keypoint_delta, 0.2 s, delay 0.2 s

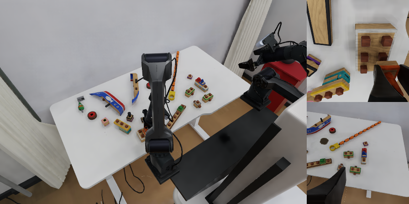R 451 568 744, -51 63 59, 73 -5 68, 125. L -30 858 533, -23 96 -13, 49 -1 -87, 30. Camera 932, 0 77 64, 100 0 0

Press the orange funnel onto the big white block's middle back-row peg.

L503500502487502531517501478
